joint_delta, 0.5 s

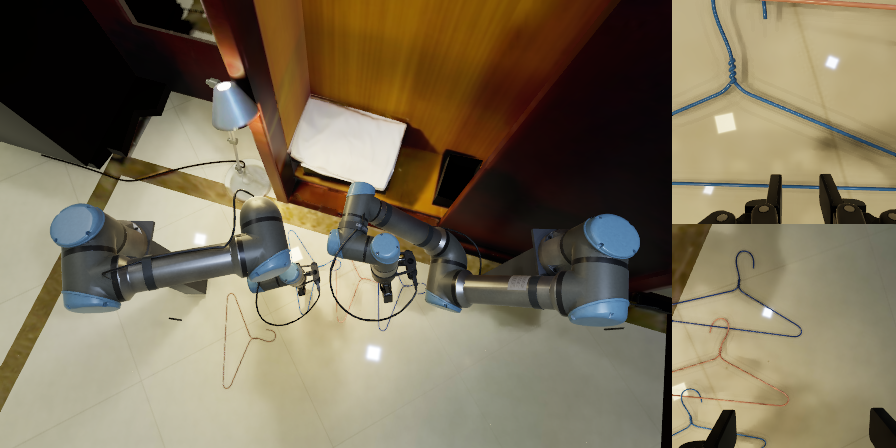R joints -192 48 -83 -228 83 -22, -64 -140 486, -16 -11 -98, -97 -15 18, 87. L joints -165 -191 -90 15 93 2, 6 160 100, 6 -8 -99, -97 -23 -4, 28. Camera -280 11 1785, 31 1 -95, 2 -100 0

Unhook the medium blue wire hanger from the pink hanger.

L576523612333477518501
